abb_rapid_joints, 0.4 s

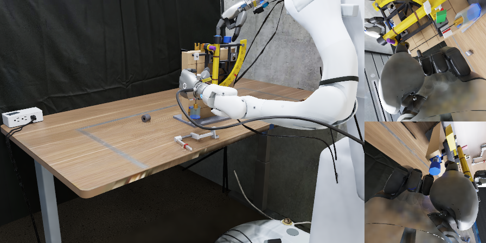R joints 3 -68 -51 -141 -5 -36 49, 499 -73 329, -1 -1 -100, -98 -18 1, 45, tips -85 -136 224, -81 -190 225, -38 -138 130, -17 -140 127, 0 -149 119. L joints 92 10 -7 -122 -7 -11 -10, 430 159 234, 36 -93 -3, 91 35 -23, 30, tips -56 151 219, -57 192 220, -22 149 125, -2 151 121, 15 158 110. Camera -520 1135 496, 69 -64 -32, -68 -73 0
T_ROB_R: MoveAbsJ [2.6,-67.8,-51.3,-140.6,-5.3,-35.5,48.7], vmax, fine, tool0;
T_ROB_R: g_MoveTo 44.6;
T_ROB_R: Set_thumb [-85.2,-136.0,224.4];
T_ROB_R: Set_index [-81.1,-189.8,225.4];
T_ROB_R: Set_middle [-38.4,-137.5,129.9];
T_ROB_R: Set_ring [-16.9,-139.7,127.3];
T_ROB_R: Set_little [0.0,-149.0,118.5];
T_ROB_L: MoveAbsJ [91.9,9.6,-7.4,-122.5,-6.9,-10.5,-10.2], vmax, fine, tool0;
T_ROB_L: g_MoveTo 30.3;
T_ROB_L: Set_thumb [-56.1,150.6,218.8];
T_ROB_L: Set_index [-56.8,191.8,220.2];
T_ROB_L: Set_middle [-22.2,148.7,125.2];
T_ROB_L: Set_ring [-1.8,150.8,121.5];
T_ROB_L: Set_little [14.9,158.3,110.5];

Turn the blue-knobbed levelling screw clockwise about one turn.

T_ROB_R: MoveAbsJ [4.7,-65.0,-51.7,-112.3,1.3,16.7,51.0], vmax, fine, tool0;
T_ROB_R: g_MoveTo 46.8;
T_ROB_R: Set_thumb [-84.8,-136.7,224.3];
T_ROB_R: Set_index [-80.8,-189.0,225.4];
T_ROB_L: g_MoveTo 29.7;
T_ROB_L: Set_thumb [-56.2,150.5,218.8];
T_ROB_L: Set_index [-56.9,192.1,220.3];
T_ROB_L: Set_little [14.9,158.4,110.4];
